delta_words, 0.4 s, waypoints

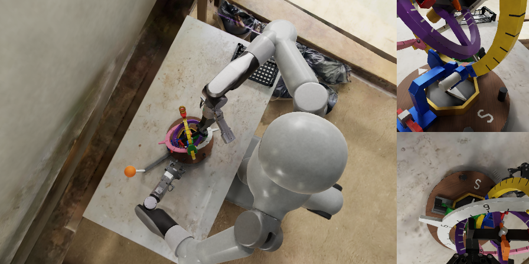R 24 1180 170, -13 93 -35, -81 -30 -51, 0. L -100 1371 17, 48 50 72, 83 0 -55, 31. Camera 1434, 0 99 13, 100 0 0

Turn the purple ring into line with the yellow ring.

R right 10 up 8 away 8 tipnear 8 ccw 10 tipleft 17 L open 1
